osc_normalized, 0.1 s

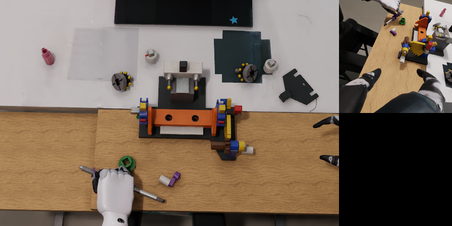R 426 -295 184, -14 82 -55, 96 26 15, 57, tips 11 85 165, 13 159 178, -5 101 117, -19 108 113, -38 117 111. L 342 152 29, 38 44 -81, 91 -33 25, 16, tips 11 106 157, 12 150 160, 26 112 111, 34 109 111, 57 108 108. Camera 119 -9 1117, 35 3 -94, 10 -100 0

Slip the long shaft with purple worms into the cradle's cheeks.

[0.000, 0.000, 0.000, 0.000, 0.000, 0.000, -0.97, 0.000, 0.000, 0.000, 0.000, 0.000, 0.000, 0.000, 0.000, 0.000, 0.000, 0.000, 0.000, 0.000, 0.000, 0.000, 0.002, -0.002, 0.023, -0.020, -0.007, 0.009, 1.00, 0.000, 0.000, 0.000, 0.000, 0.000, 0.000, 0.000, 0.000, 0.000, 0.000, 0.000, 0.000, 0.000, 0.000, 0.000]
